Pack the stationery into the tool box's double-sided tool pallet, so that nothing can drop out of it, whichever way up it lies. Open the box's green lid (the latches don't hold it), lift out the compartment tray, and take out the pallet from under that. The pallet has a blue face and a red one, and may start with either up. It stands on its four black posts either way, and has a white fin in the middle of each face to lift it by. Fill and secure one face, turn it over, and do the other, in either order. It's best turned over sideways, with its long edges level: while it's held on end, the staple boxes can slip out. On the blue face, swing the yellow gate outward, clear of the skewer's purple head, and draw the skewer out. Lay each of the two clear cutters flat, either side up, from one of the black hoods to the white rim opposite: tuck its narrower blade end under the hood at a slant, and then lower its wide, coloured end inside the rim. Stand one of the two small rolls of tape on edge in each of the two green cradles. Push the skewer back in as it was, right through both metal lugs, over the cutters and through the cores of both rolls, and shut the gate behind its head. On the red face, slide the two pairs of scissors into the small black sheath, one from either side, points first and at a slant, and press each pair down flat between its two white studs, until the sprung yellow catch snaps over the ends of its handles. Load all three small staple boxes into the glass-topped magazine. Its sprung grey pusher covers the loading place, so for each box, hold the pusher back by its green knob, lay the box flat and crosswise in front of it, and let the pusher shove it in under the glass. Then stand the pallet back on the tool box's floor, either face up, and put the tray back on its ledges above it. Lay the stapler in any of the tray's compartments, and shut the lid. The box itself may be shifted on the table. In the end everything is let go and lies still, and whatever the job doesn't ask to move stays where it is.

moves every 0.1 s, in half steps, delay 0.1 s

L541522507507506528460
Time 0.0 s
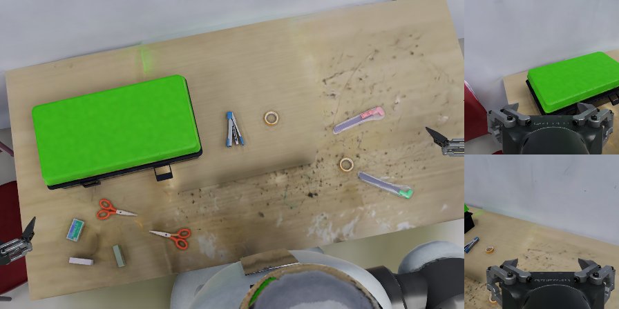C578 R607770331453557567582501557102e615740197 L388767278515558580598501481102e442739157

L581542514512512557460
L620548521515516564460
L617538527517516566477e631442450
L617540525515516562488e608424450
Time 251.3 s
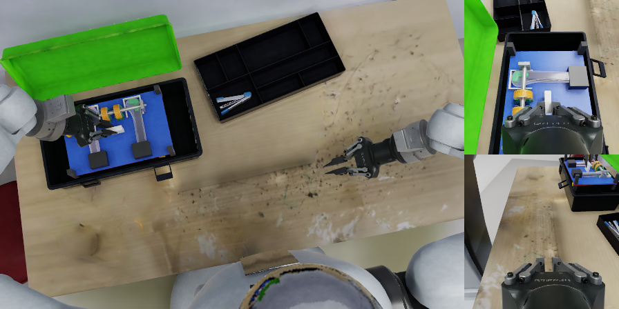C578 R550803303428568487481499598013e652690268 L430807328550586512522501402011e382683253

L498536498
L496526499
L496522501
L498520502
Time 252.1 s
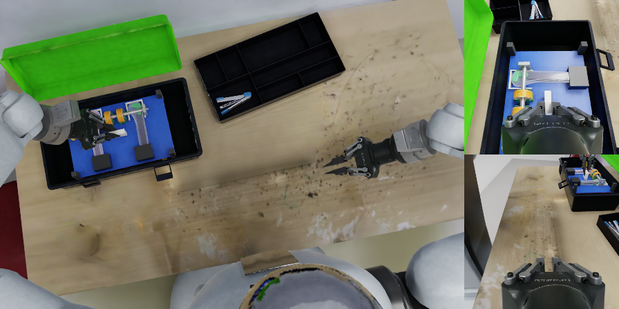C578 R550803303428568487481499598013e652690268 L430815328550586512522501402011e383688255

L498514500
L500512500
L500508500
L498504500
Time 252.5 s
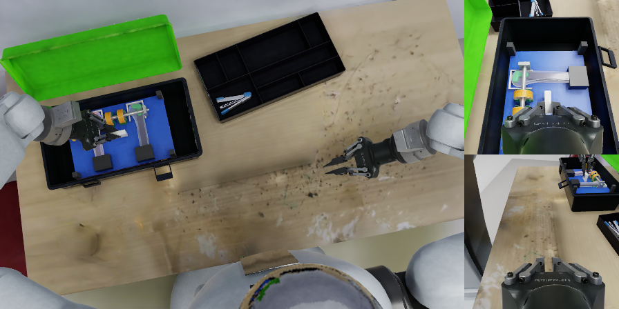C578 R550803303428568487481499598013e652690268 L430817328549586512522501402011e384689256

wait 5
L500506498
L500510498
L500514498
L500514500
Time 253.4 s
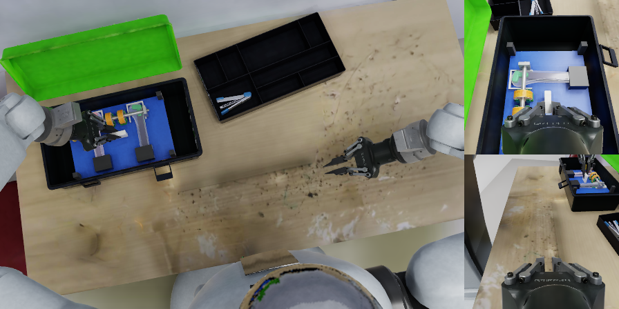C578 R550803303428568487481499598013e652690268 L430818328549586512522501402011e384690257

L500512500
L500510500
L498512498
L498512498
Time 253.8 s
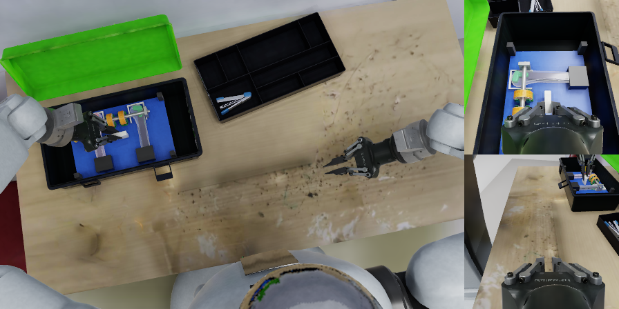C578 R550803303428568487481499598013e652690268 L430820328550586512522501402011e385691258

L498516498
L500500500500500500490
L500500500
hold
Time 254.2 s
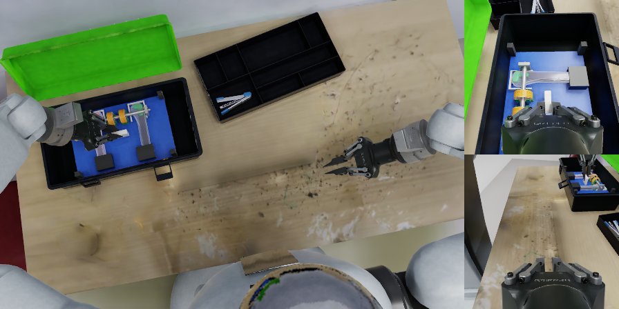C578 R550803303428568487481499598013e652690268 L430821329550585513522502402011e385692258

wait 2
L498502498500500500514
L498502498500500500512
L498500498500500500510
L496502497
L491458492
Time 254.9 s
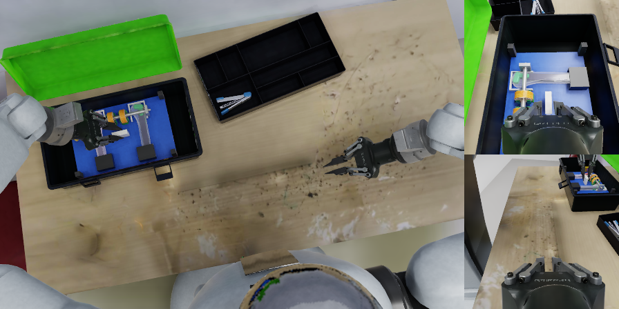C578 R550803303428568487481499598013e652690268 L430820329551585513522502402021e385691257

L484414485
L510404490500498500500
L548420490499496496500
L592456494499496492500e492506476
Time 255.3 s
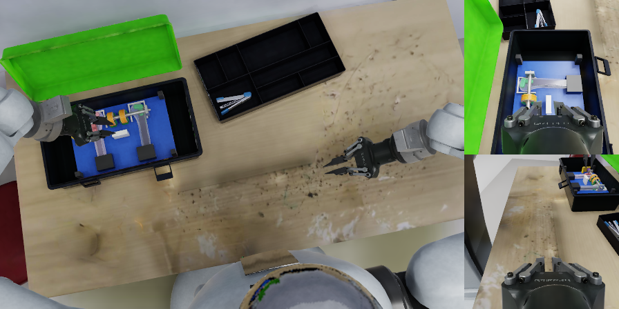C578 R550803303428568487481499598013e652690268 L428807329550586515524503403021e381685251

L608484501501494492500e499526492
L619502495499492492500
L618498499499492492500
L618498501501494494500
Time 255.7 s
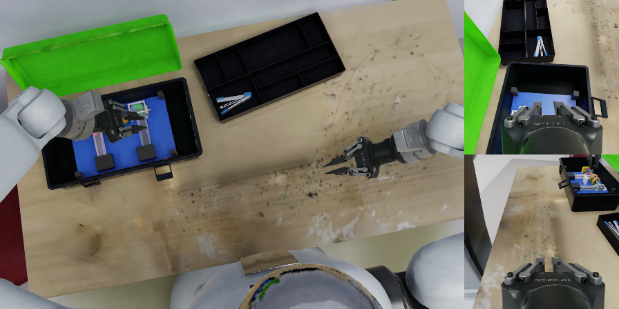C578 R550803303428568487481499598013e652690268 L451800331554582519530502405021e381687250

L616500500501494494500
L615502502499492492500e518548524
L612504508499492492500e522558524
L602514530499496494500
